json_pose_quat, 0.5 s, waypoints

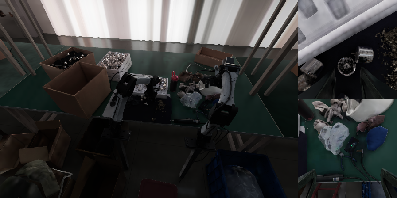R 275 -348 305, 48 0 -88, 0 -100 0, 98. L 361 85 32, 12 -7 -99, -47 -88 0, 39. Camera -490 0 918, 69 9 -72, 13 -99 0
{"right": {"position": [0.275, -0.348, 0.305], "rotation": [0.001, 0.969, -0.002, 0.248], "gripper": 0.098}, "left": {"position": [0.361, 0.085, 0.032], "rotation": [0.019, 0.968, -0.240, 0.069], "gripper": 0.039}}

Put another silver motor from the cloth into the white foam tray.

{"left": {"position": [0.362, 0.085, 0.029], "rotation": [0.017, 0.969, -0.239, 0.060], "gripper": 0.000}}
